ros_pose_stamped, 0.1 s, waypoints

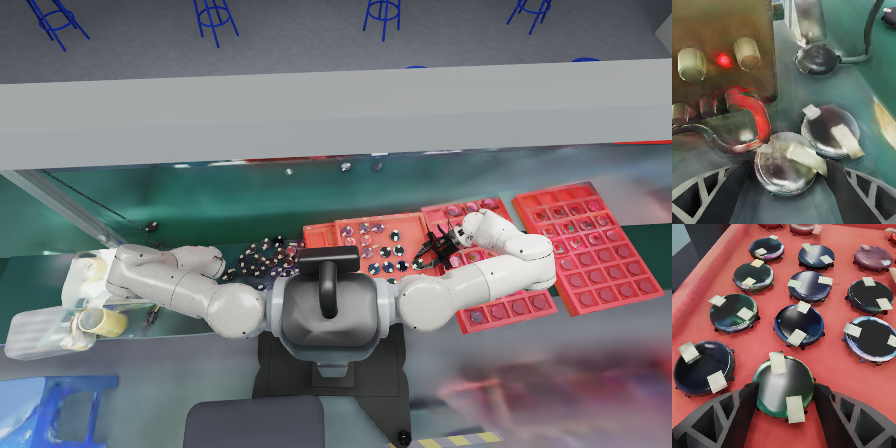R 240 -333 80, -22 67 -71, 95 30 -1, 39. L 283 565 11, 22 67 -71, 95 -31 0, 52. Camera -195 0 1253, 46 -3 -89, -6 -100 0
right_pose: {position: {x: 0.2397, y: -0.3328, z: 0.0802}, orientation: {x: -0.549, y: -0.745, z: -0.222, w: 0.309}}
right_gripper: {position: 0.0387}
left_pose: {position: {x: 0.2833, y: 0.5649, z: 0.0114}, orientation: {x: -0.749, y: -0.543, z: -0.307, w: 0.224}}
left_gripper: {position: 0.0520}

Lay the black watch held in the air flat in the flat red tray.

right_pose: {position: {x: 0.2419, y: -0.3318, z: 0.0809}, orientation: {x: -0.547, y: -0.745, z: -0.224, w: 0.309}}
right_gripper: {position: 0.0000}
left_pose: {position: {x: 0.2834, y: 0.5643, z: 0.0107}, orientation: {x: -0.748, y: -0.543, z: -0.309, w: 0.225}}
left_gripper: {position: 0.0518}
